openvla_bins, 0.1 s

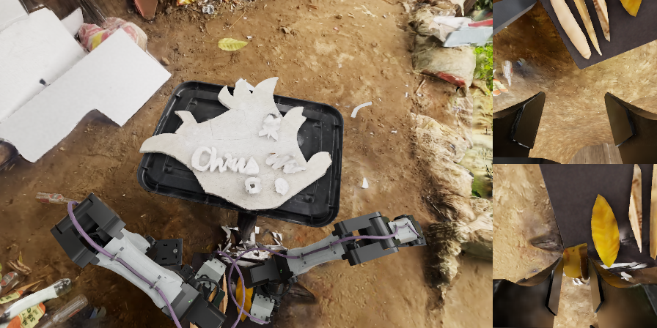R 67 444 921, -17 85 49, -95 -28 16, 35. L -160 407 788, 0 37 93, 83 51 -20, 86. Camera 910, 5 -43 -90

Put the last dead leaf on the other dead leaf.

125 142 141 128 124 119 100 128 128 128 128 128 128 254
